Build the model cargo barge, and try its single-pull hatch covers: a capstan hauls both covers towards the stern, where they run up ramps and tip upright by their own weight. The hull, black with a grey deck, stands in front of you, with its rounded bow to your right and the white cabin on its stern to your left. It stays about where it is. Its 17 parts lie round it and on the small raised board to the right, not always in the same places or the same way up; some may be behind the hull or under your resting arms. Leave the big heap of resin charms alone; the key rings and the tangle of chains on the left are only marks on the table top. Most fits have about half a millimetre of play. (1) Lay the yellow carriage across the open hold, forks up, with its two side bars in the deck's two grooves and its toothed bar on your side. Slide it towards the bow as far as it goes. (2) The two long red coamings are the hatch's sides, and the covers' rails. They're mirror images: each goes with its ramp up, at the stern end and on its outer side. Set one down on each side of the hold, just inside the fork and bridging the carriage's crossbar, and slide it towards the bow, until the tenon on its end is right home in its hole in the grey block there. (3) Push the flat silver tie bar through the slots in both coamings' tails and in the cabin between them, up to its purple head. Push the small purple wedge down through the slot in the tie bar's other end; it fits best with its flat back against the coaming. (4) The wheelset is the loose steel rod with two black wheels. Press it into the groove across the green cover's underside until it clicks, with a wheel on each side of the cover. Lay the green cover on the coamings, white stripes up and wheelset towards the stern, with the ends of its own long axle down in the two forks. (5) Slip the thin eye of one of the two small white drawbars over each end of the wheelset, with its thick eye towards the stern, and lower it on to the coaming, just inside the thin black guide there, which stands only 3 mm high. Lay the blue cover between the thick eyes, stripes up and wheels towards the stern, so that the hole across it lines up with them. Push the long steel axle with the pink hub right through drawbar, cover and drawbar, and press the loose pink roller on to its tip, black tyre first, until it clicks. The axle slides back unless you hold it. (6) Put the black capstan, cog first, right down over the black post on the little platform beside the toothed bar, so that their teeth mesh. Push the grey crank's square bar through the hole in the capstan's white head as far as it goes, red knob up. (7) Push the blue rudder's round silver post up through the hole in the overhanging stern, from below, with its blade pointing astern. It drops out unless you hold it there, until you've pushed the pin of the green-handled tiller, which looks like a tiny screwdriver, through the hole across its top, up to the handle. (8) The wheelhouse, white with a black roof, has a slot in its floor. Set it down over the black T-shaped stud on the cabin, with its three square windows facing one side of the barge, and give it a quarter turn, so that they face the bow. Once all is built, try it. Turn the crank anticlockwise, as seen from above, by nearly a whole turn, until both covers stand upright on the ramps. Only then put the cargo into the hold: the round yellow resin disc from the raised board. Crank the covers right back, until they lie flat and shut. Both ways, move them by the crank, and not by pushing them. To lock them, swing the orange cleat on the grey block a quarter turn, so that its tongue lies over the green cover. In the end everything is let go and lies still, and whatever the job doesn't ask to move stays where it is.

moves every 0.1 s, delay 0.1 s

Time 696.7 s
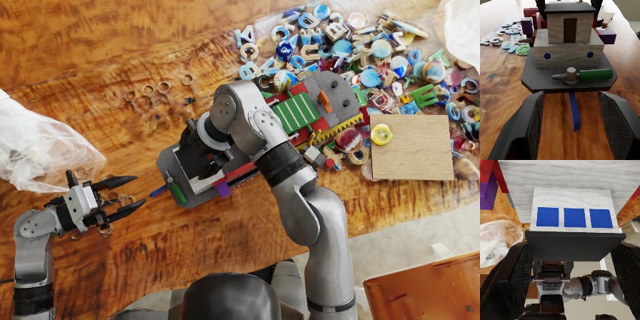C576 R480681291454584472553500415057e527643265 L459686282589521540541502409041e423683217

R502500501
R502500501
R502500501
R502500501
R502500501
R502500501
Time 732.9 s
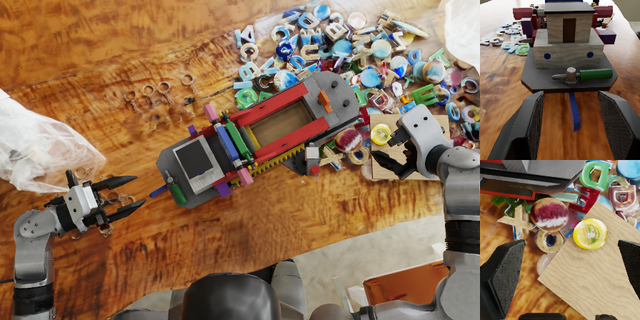C576 R571689305463578550581501559072e577647239 L459686282589521540541502409041e423683217

R508504506501503500500
R507504506501503500500
R506503505500503500500
R505503504500503500500
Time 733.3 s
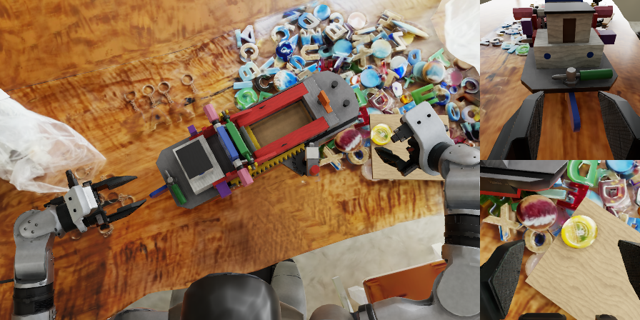C576 R574691307465579551583500556072e576647241 L459686282589521540541502409041e423683217

R505502504
R505502503501502500500
R504502503501503500500
R503502503
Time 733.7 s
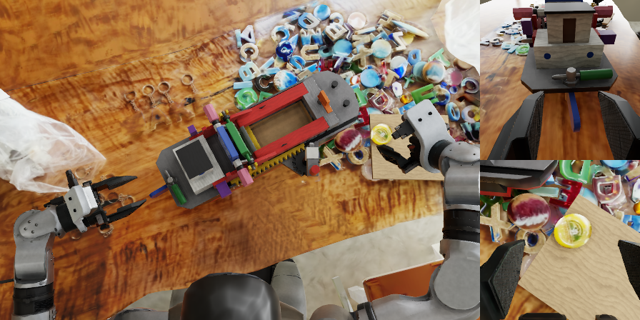C576 R575693308467579551584500554072e576648242 L459686282589521540541502409041e423683217

R503502503
R504501503500502500500
R502501502
R502502502
